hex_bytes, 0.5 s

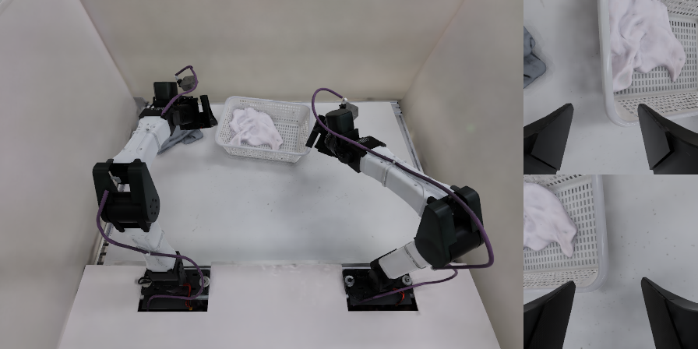R 189 694 520, -6 63 77, 93 32 -19, 70. L -195 686 604, 37 62 69, 92 -34 -19, 70. Camera 857, 0 87 50, 100 0 0

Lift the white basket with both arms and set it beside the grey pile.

8067FC8018008008004078048057FB8008008003F7
